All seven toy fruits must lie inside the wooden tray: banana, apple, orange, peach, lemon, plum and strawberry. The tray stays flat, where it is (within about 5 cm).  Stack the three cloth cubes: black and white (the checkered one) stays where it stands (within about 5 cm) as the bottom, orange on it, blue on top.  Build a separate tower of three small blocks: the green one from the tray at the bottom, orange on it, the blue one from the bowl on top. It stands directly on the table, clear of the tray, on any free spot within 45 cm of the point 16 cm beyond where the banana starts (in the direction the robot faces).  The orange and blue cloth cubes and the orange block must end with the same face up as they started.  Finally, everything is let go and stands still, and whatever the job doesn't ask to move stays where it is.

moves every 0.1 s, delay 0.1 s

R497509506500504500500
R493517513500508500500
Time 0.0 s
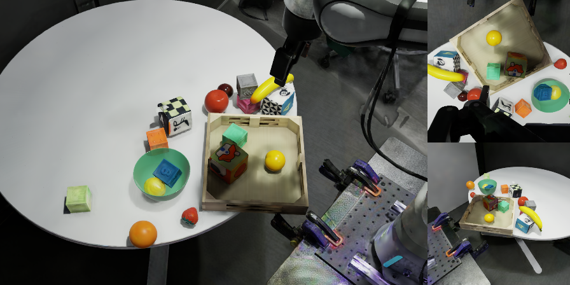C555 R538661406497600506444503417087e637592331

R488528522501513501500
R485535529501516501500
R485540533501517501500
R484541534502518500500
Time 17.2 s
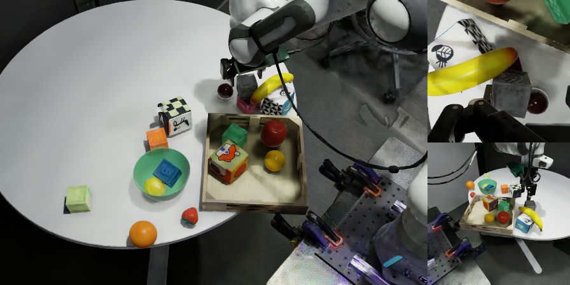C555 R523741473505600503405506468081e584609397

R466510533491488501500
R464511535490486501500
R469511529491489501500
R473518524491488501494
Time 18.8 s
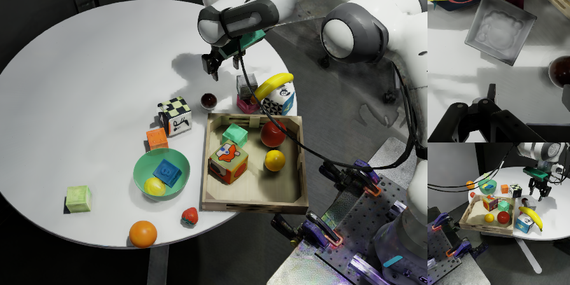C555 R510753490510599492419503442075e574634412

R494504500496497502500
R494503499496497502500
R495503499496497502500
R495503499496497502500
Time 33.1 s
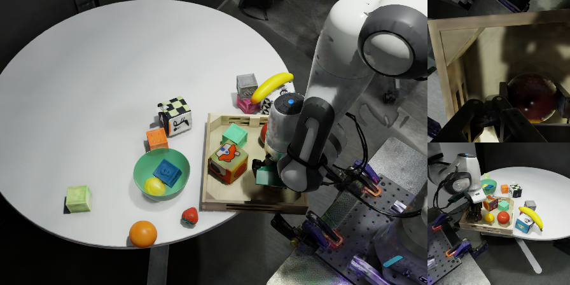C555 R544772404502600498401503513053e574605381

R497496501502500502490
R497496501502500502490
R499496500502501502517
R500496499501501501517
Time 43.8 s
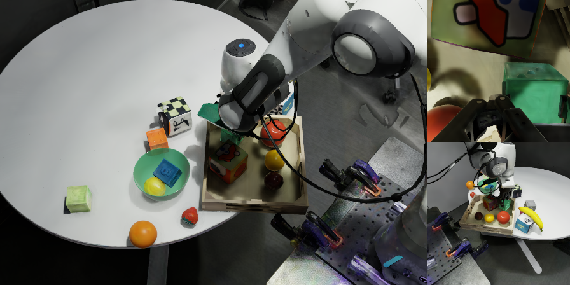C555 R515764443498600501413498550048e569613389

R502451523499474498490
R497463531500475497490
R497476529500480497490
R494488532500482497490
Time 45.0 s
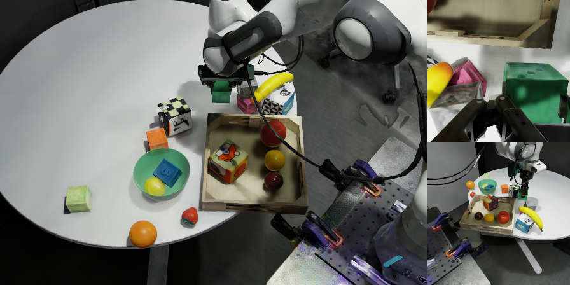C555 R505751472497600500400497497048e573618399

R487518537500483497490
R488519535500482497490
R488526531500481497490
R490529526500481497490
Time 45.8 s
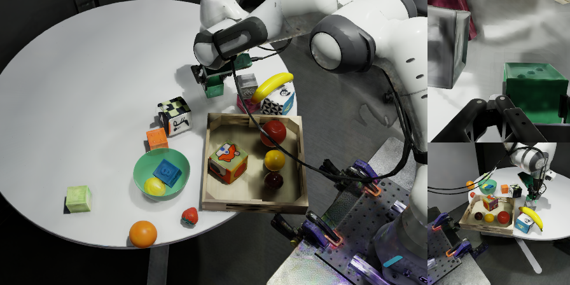C555 R500764488497600499406497466048e569638410

R498509503501493497490
R499506502501495497490
R500505501501497497490
R501505500501498497490
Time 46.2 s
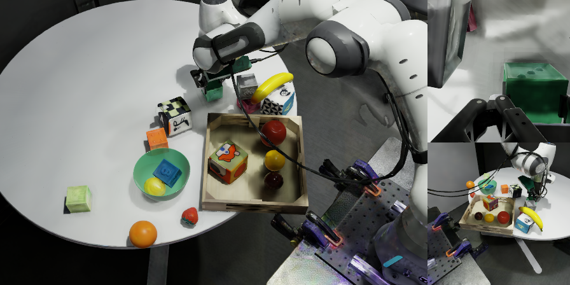C555 R499769489498600499408497461048e568642412

R501506499501498497490
R501504500501498497490
R501503500502498497490
R501501500502499497490
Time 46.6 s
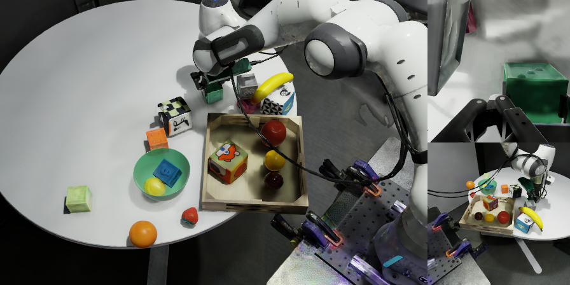C555 R499771488498600498408498460048e568644412

R501500500502499497490
R501500500502499498490
R501500500502499498490
R501500499502499498490
R501500499502499498490
R502501499
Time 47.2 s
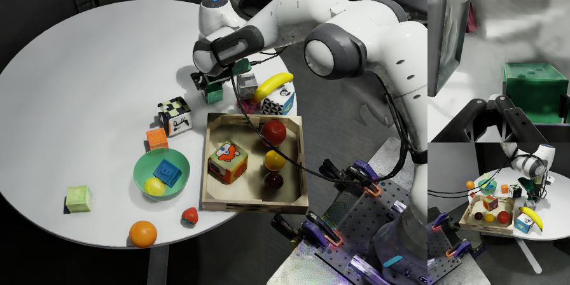C555 R499771488498600499409498459048e568644412

R502501499501500498529
R502500498501501498529
R502500498501501499528
R501500498501501499521
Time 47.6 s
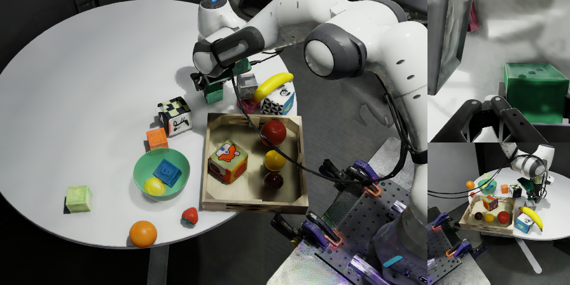C555 R499772488499600499409499458060e568644412

R501499498501501499511
R501499498
R501499498
R502499499
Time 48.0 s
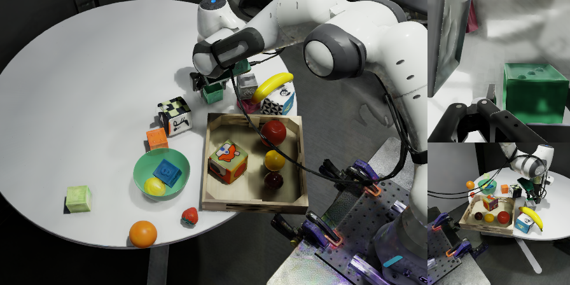C555 R499772488500600500409500459076e568644412

R502499499
R503498500
R502498500
R502497500
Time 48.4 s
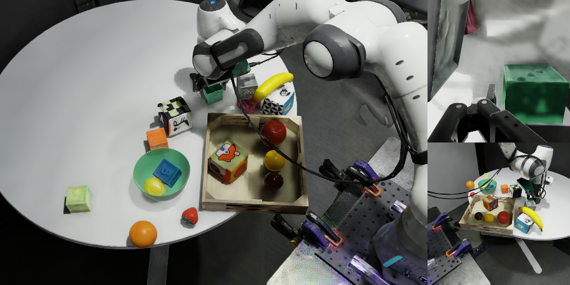C555 R499772488500600500409500459076e567644412

R501497499
R501497499
R500497499
R504486495
R507475491
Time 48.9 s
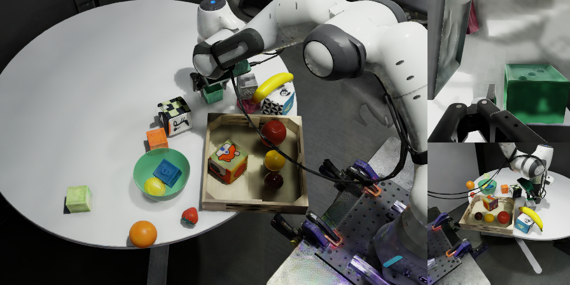C555 R500772488500600500409500459076e567643412

R503455487502502501500
R498438483505503502500
R490442474506503503500
R484452466506503502500
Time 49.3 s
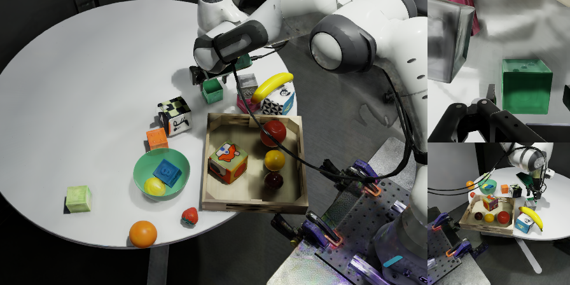C555 R499760487499600504408500460076e569635408

R481465460506503502500
R487480468504502501500
R485492469504502501500
R483498470504502501500
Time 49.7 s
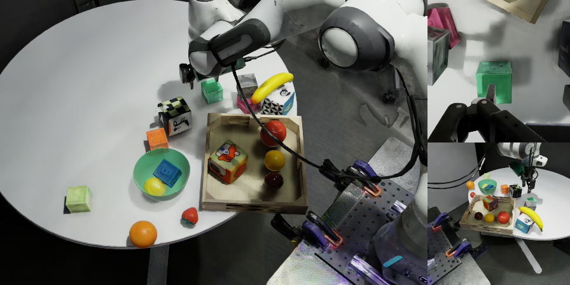C555 R492749476496600509407500463076e568623400

R478502467505502501500
R480502473504501501500
R478502471504501501500
R476502471504501501500
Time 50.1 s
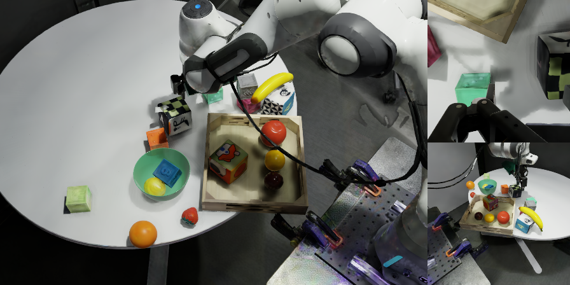C555 R486749466496599513407501464076e565621395

R474502469504502502500
R478502475503501501500
R477503473504501501500
R475503473504501501500
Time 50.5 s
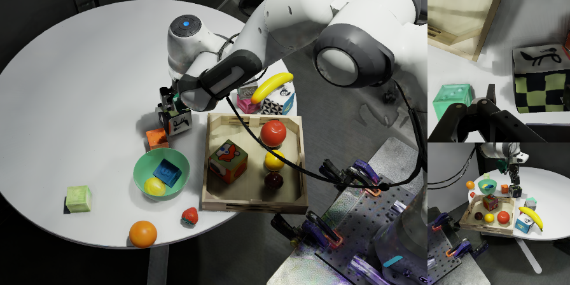C555 R479750457494598517406500466076e562620389

R472504469505502502500
R476503474504501502500
R476504474504501501500
R477504477503501501500
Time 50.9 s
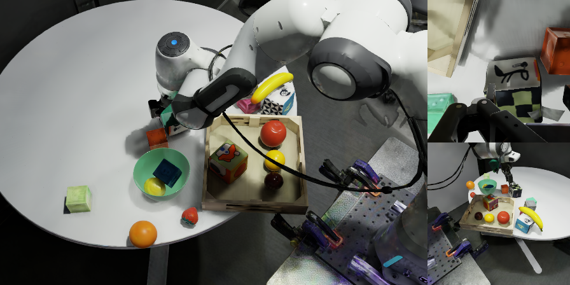C555 R472751447493598521406500467076e558620384

R478504479503501501500
R478505481503501501500
R481506485503500501500
R486507492
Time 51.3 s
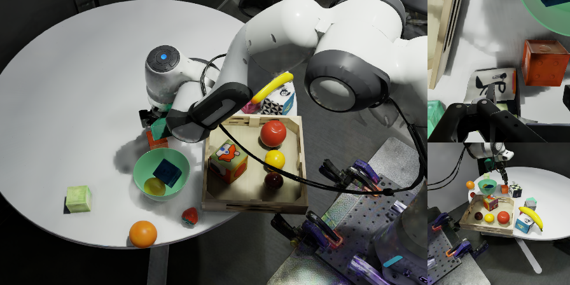C555 R467751440493597523405500469076e556620380

R487508495
R488508497502500501500
R488508497
R487509496
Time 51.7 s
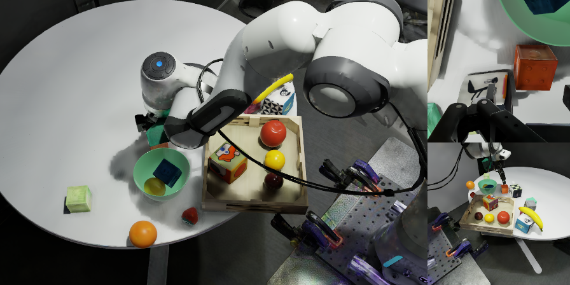C555 R465751437492597525405500469076e554620377

R487509495
R486509495
R486509497502500500500
R488509499
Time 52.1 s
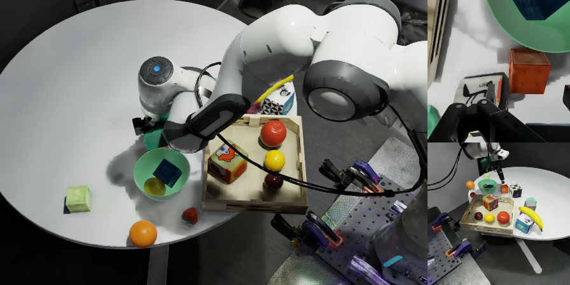C555 R464751434492596525405500469076e554620376

R489508502
R490508503
R490508505
R491508505
